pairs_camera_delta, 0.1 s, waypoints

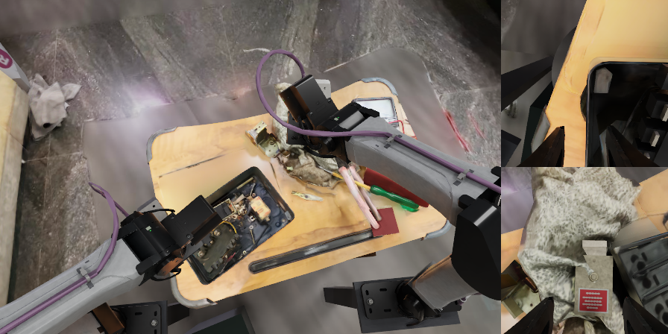R 125 -91 767, -1 -19 98, 100 4 1, 46. L -153 162 703, -10 20 98, 79 -58 20, 28. Camera 798, 0 -33 -95

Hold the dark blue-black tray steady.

R: position x=-4 y=+11 z=-29 rotation rx=-0.6 ry=+0.5 rz=+0.3 grip=-1 | L: position x=-1 y=+4 z=+19 rotation rx=+0.3 ry=-0.1 rz=+0.7 grip=+1
